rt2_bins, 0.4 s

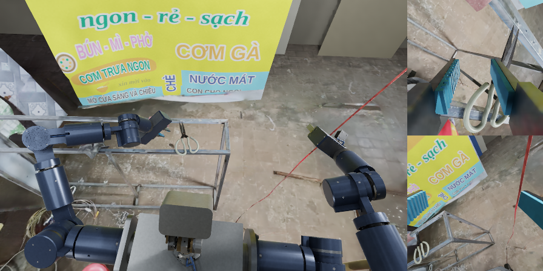R 384 -404 1343, 80 0 -60, -31 -85 -42, 92. L 521 180 1052, 39 -29 -88, 54 -70 47, 31. Camera -82 -36 2047, 52 3 -85, 9 -100 2

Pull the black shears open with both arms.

0 128 128 128 128 128 128 1 94 113 127 131 100 46 171
